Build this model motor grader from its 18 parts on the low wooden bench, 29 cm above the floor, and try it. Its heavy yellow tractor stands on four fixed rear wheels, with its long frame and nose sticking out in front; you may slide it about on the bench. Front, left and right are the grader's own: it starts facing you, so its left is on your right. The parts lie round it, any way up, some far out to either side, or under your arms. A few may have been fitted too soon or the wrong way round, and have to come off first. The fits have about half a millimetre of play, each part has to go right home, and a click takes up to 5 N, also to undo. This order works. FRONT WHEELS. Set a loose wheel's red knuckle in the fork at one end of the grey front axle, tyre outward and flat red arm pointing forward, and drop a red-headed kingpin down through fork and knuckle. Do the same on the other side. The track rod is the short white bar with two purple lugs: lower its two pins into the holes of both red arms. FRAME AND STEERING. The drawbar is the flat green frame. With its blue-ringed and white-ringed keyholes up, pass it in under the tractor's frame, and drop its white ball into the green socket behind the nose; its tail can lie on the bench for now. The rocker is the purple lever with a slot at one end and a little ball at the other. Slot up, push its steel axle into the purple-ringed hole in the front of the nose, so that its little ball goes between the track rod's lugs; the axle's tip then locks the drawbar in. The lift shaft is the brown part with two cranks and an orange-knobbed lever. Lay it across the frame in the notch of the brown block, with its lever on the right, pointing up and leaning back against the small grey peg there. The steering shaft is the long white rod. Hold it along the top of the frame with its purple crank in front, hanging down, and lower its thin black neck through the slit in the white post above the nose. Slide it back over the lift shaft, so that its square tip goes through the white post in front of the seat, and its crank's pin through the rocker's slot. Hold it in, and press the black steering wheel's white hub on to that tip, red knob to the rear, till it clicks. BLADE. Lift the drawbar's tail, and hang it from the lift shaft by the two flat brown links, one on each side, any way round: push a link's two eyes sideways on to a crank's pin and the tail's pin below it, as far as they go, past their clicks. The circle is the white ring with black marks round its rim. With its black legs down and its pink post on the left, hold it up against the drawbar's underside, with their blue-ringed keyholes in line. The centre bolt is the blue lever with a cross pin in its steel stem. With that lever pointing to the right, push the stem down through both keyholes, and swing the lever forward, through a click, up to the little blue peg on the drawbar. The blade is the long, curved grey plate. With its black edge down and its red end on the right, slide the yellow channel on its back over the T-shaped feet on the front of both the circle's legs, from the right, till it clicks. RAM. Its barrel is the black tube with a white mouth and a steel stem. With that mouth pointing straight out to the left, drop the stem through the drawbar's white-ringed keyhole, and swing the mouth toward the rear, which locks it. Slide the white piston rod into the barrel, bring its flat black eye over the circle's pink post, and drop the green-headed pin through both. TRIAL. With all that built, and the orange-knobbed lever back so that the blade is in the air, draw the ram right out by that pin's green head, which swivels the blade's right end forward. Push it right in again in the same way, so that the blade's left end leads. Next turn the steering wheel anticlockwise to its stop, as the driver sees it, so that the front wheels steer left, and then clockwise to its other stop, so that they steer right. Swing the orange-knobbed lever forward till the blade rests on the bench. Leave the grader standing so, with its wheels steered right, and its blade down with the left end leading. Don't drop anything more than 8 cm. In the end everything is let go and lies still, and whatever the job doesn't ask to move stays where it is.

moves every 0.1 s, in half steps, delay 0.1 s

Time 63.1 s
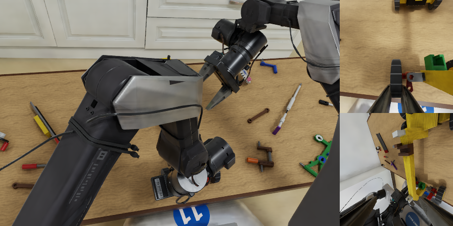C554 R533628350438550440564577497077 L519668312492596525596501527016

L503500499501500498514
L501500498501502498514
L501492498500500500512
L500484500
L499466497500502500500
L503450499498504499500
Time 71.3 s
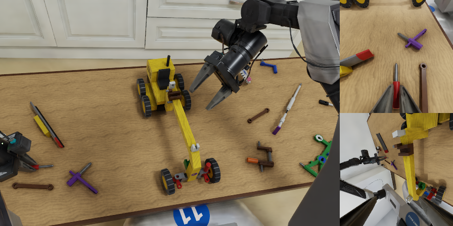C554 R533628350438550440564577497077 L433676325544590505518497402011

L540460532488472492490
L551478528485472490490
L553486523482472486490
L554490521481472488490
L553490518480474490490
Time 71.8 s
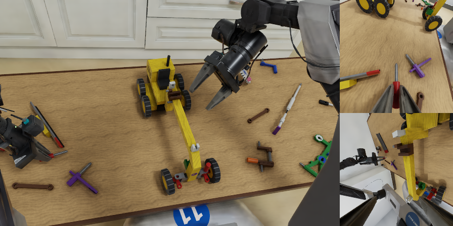C554 R533628350438550440564577497077 L444668330550586503544478413011

L556488518479474489490
L554488517480474487490
L554488517479474489490
L554488514476474490490
L554486512476476490490
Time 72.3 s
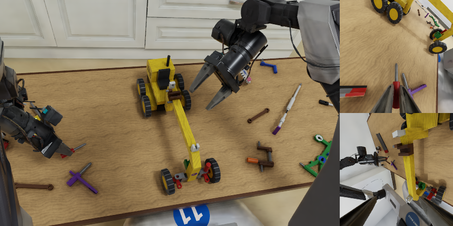C554 R533628350438550440564577497077 L457667332557582499561457434011

L555486510476476490490
L556486509475476492490
L555486506475478492490
L555484506475478492490
L554484505472478493490
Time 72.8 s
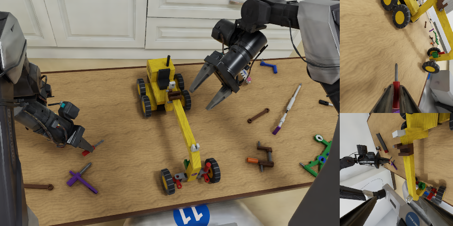C554 R533628350438550440564577497077 L469664333564577493570439462011

L555482503472478493490
L555482503471478494490
L555482499471480494490
L555482499471480494490
L553480498471480496490
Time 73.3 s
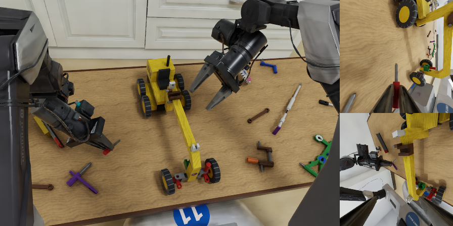C554 R533628350438550440564577497077 L481662333568572488572431493011

L553480498471480496490
L552478495471482496490
L553478493470482498490
L551478492469482500490
L551478492470484498490
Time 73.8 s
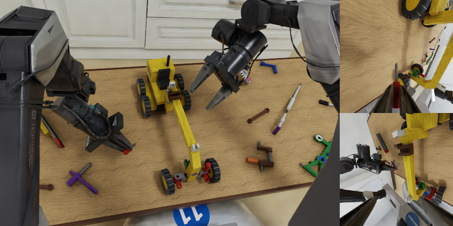C554 R533628350438550440564577497077 L494657330572566480569434531011

L550478490469484500490
L548478489468484501490
L550476485466486501490
L549476487468486501490
L548476484468486501490
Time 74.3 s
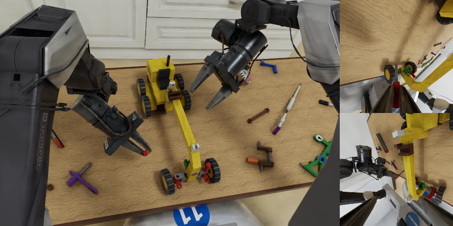C554 R533628350438550440564577497077 L505653327575560472563450559011

L548476482467486503490
L546476481466486505490
L545474483467488503490
L544476480466490505490
L545480478465490507490
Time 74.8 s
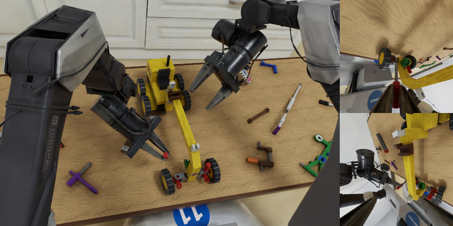C554 R533628350438550440564577497077 L516648322576554464555475580011

L540496480470490507490
L533510483475492505490
L525516486480494503490
L517512493488496501490
L507514499
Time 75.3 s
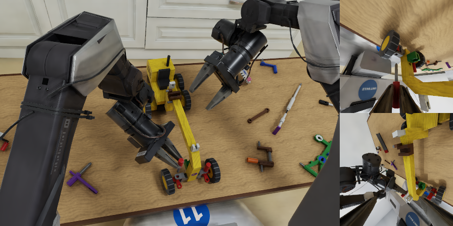C554 R533628350438550440564577497077 L524648317576549457550498586011

L503514504
L500516504500498500490
L500516504
L500518504497498501490
L498518504
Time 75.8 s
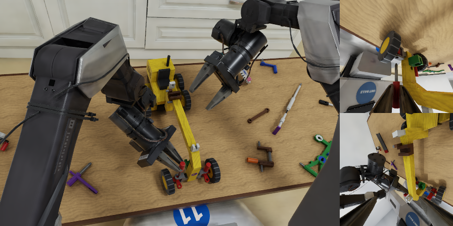C554 R533628350438550440564577497077 L525651317576549456550500587011

L497512505
L497506505
L498502508
L498500508
L496500507
L496500507
L497500505
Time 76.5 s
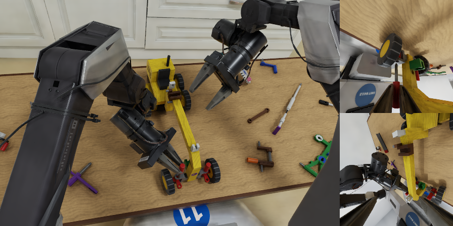C554 R533628350438550440564577497077 L525653316575549456550501587011

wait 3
L502502501
L502506501502500501490
L502506501
L501504498
L500502496
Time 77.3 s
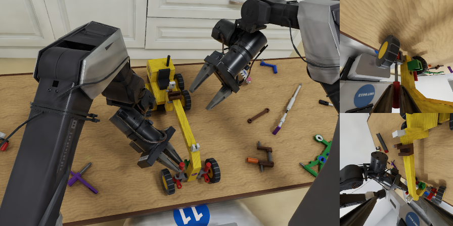C554 R533628350438550440564577497077 L525653317576549457549500587011

hold
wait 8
L498504499
L498510499
L498514499
L501516498
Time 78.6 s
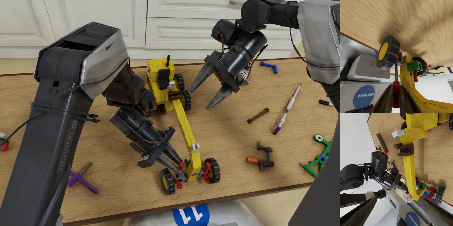C554 R533628350438550440564577497077 L525654317576549457549500587011

L500518500
L500524500
L499522497
L497522496
L501508498
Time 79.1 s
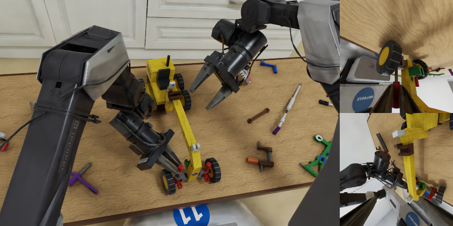C554 R533628350438550440564577497077 L524657317576549457549500587011

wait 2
L500504500
L500510500
L500514500
L499514497
L499510497
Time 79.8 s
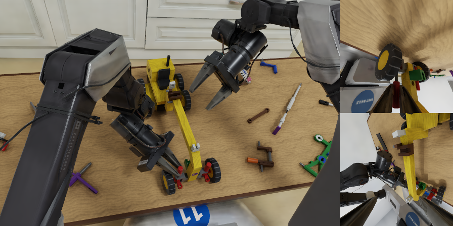C554 R533628350438550440564577497077 L525659317576549457549500587011

L499506497
hold
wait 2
L500500500500500500514
L500500500500500500510
L500500500500500500508
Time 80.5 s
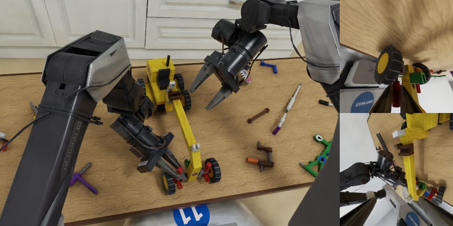C554 R533628350438550440564577497077 L525660317576549457549500587017

hold
hold
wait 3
L487490507
L477480515
L453484534509496505515
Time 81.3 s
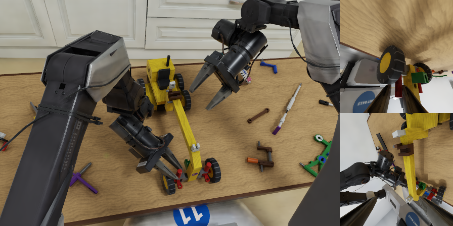C554 R533628350438550440564577497077 L523659317575549456550501586021

L438492547517494506515
L440496543517494506510
L436500541519492507500
L432506540520494510500
L425508540521492511500
